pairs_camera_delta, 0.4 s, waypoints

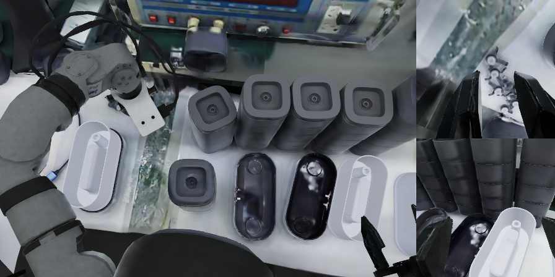R 289 125 515, -23 -83 50, 97 -20 11, 80. L -138 -60 675, 3 31 95, -85 50 -14, 29. Camera 708, 0 -25 -97

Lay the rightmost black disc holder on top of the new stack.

R: position x=+0 y=+0 z=+0 | L: position x=-1 y=+9 z=+62 rotation rx=+0.7 ry=-0.1 rz=-0.1 grip=+1
